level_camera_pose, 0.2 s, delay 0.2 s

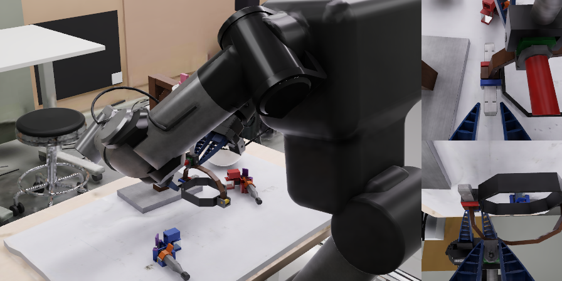R -32 615 1309, -57 59 -58, 71 0 -70, 17. L -98 679 1283, 50 71 50, 71 0 -70, 22. Camera 768, 0 40 92, 100 0 0
R492654577443559442571500430017 L476670571550571550571500430022

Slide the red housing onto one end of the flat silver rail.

R492654577443559442571500430029 L476670571550571550571500430000
